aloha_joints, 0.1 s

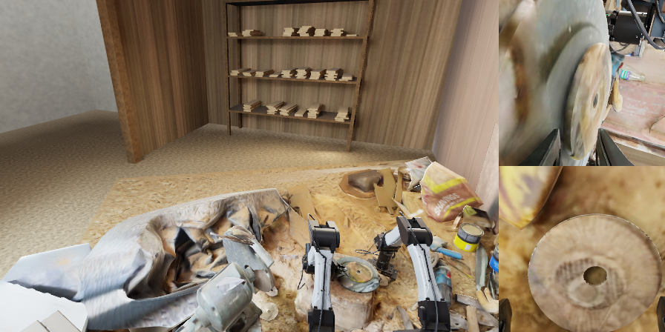R joints -6 145 86 -24 2 27, 436 -248 -126, 10 -4 -99, -56 -83 -3, 97. L joints -7 116 37 31 62 -45, 322 2 36, 20 -91 -36, 6 -35 93, 26. Camera -621 455 998, 91 -3 -41, -3 -100 0
[-0.130, 2.030, 0.651, 0.536, 1.074, -0.778, 0.26, -0.109, 2.527, 1.494, -0.426, 0.030, 0.479, 0.98]

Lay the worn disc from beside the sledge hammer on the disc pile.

[-0.019, 1.931, 0.689, 0.104, 1.099, -0.488, 0.33, -0.110, 2.492, 1.477, -0.402, 0.096, 0.496, 0.99]
